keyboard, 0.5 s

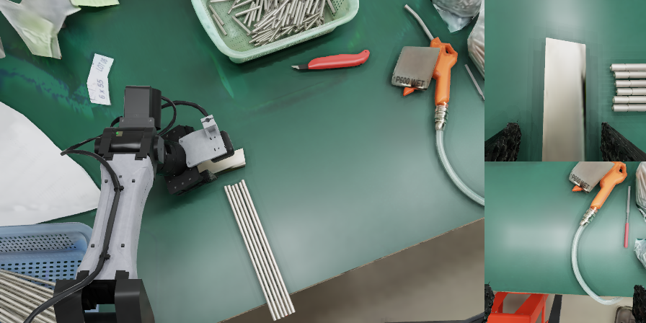R 369 618 258, -18 89 41, 93 2 38, 94. L -66 880 277, 52 84 17, 33 -1 -94, 58. Camera 912, 0 95 31, 100 0 0

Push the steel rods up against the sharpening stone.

L> d28 r10 s49 k8 q29 j3 z5
